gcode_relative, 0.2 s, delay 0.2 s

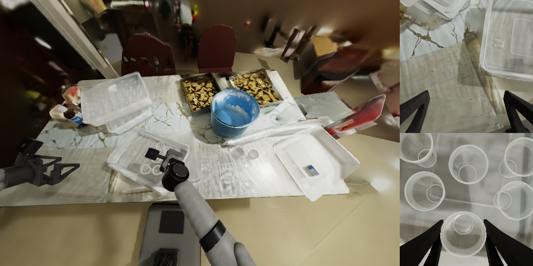R 486 -76 58, 12 45 -89, 96 -27 -1, 46. L 452 285 187, 51 -14 -85, -26 -97 0, 89. Base. Camera 371 -246 621, 45 3 -89, 2 -100 -2

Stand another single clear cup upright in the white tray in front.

T1 G91 G1 X0.2 Y0.7 Z-2.5 A0.1 B0.0 C0.0 S44.8
T2 G91 G1 X0.0 Y0.0 Z0.0 A0.0 B0.0 C0.0 S89.9
